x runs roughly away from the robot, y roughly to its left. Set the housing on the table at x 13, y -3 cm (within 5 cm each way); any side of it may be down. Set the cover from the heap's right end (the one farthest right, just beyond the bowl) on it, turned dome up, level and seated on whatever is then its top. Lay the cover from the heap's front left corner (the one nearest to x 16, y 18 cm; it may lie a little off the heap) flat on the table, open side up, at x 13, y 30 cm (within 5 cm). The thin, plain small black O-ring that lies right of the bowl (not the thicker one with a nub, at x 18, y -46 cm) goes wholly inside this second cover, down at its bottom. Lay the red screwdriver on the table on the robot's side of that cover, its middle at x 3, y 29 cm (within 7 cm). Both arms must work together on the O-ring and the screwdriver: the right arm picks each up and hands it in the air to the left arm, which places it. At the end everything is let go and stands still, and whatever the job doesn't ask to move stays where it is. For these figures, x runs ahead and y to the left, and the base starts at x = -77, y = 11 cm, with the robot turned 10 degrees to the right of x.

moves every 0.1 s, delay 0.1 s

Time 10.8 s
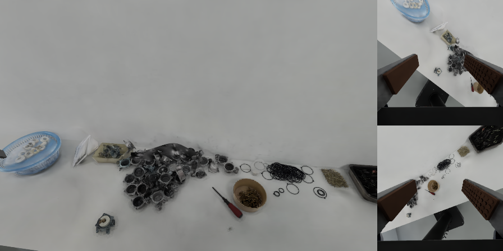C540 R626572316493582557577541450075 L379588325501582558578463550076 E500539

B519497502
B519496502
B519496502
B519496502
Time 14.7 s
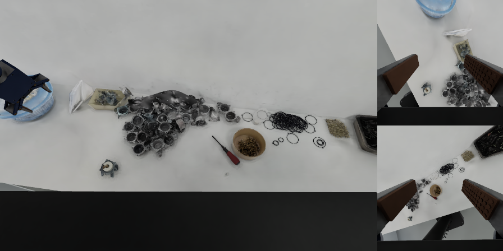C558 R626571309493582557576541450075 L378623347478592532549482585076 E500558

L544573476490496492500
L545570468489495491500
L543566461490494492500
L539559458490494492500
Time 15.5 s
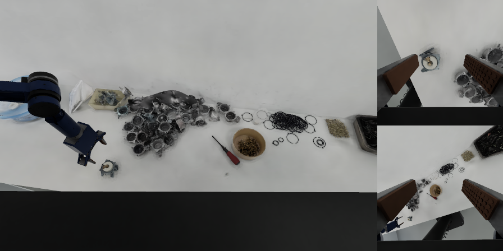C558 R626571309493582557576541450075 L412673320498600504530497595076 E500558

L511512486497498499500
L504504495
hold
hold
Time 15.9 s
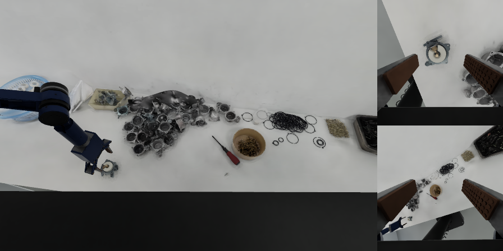C558 R626571309493582557576541450075 L416678314500600500527500596076 E500558

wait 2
L499506498
L498511496
L497512495500499500500
L497513495
L498509496
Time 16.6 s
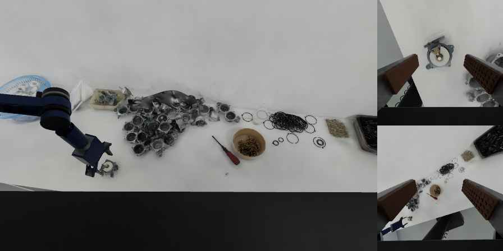C558 R626571309493582557576541450075 L415682313500600500526500596076 E500558

L500508498
L500511500
L500511499
L500510499
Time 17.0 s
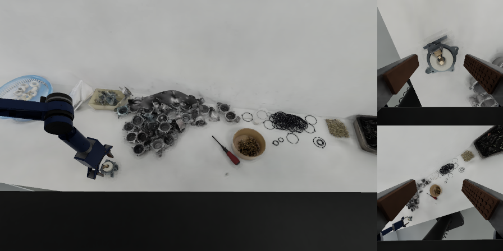C558 R626571309493582557576541450075 L415686312500600500526500596076 E500558

L500509500
L500506500
L500504499
L500502499500500500460
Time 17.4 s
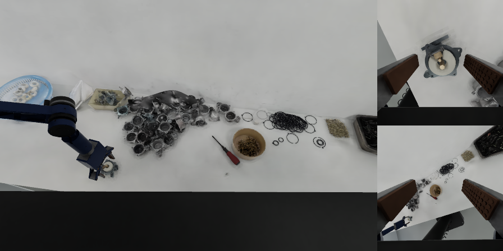C558 R626571309493582557576541450075 L415690312500600500526500596076 E500558

L500500500500500500460
L500500501500500500460
L500500500500500500460
L500500500500499500460
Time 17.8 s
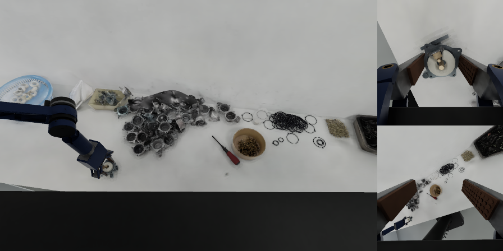C558 R626571309493582557576541450075 L415690312500600500526500597054 E500558

L500500500500500500460
L500496500
L500492500
L502490497
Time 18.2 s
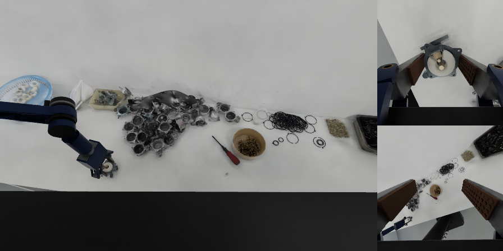C558 R626571309493582557576541450075 L415689312500600500526500597054 E500558

L504490494
L505490493
L505490493
L503494497
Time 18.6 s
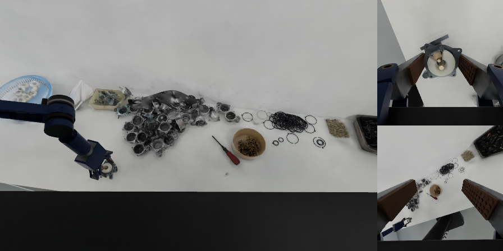C558 R626571309493582557576541450075 L417684309500600500526500596054 E500558

hold
hold
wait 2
L506499503500498499490
L521496512500492499490
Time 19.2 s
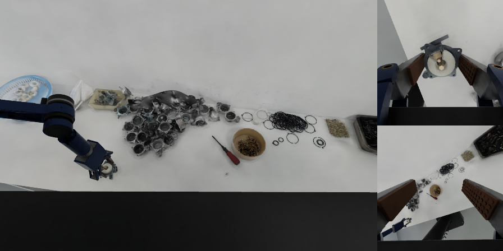C558 R626571309493582557576541450075 L418684309500600500525500597054 E500558

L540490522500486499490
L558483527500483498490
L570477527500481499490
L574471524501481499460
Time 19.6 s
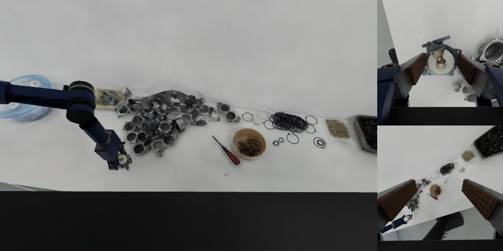C558 R626571309493582557576541450075 L436678318501600500502500600045 E500558

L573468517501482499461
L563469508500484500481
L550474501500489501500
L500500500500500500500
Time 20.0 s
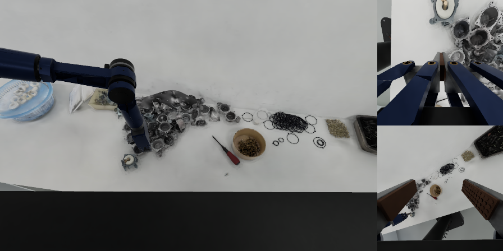C558 R624570310493582557577541451075 L462665322501600500474500597000 E500558

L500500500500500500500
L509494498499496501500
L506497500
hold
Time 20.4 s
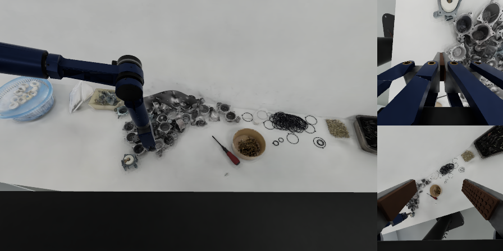C558 R624570309493582557577541451075 L465663322501600500472501596000 E500558

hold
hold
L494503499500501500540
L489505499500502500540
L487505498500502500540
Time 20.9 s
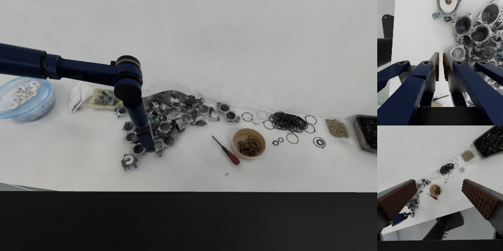C558 R624570310493582557577541451075 L463664322501600500473501596016 E500558

L487505498500502500540
L487506499500503500535
L487506499500503500523
L487505498500502500509
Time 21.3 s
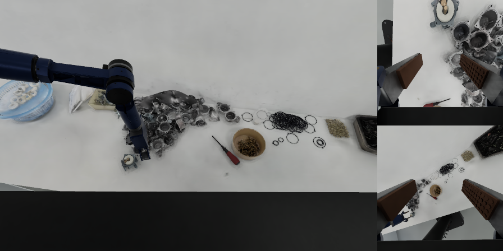C558 R624570310493582557577541451075 L458666321501600500477501597069 E500558

L491504499
L491504499500502501500
L488505499
L487506499500502500500
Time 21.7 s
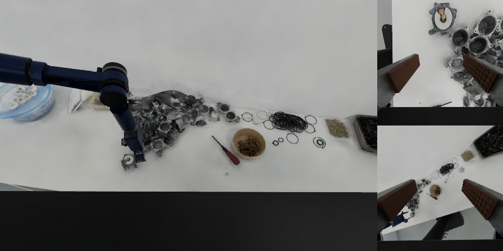C558 R624570310493582557577541451075 L453668321500600500480500598073 E500558

L487506499500503500500
L487505498
L487505498500502500500
L488505499500503500500
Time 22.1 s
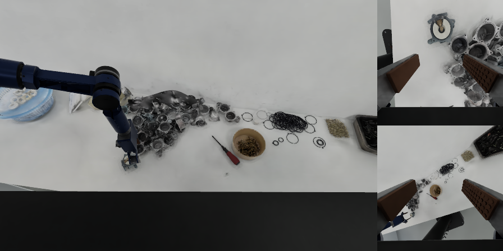C558 R624570310493582557577541451075 L447671320500600500484500599073 E500558

L491504499
L491504499500501500500
L491504499500502500500
L492504499
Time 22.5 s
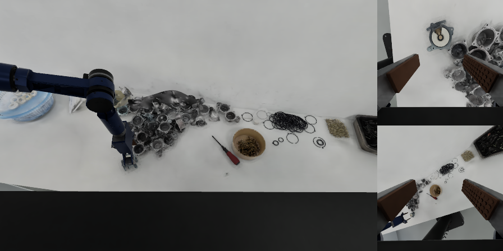C558 R624570310493582557577541451075 L443673320500600500487500599073 E500558

L493503499500501500500
L493503499
L493503499500501500500
L494502500
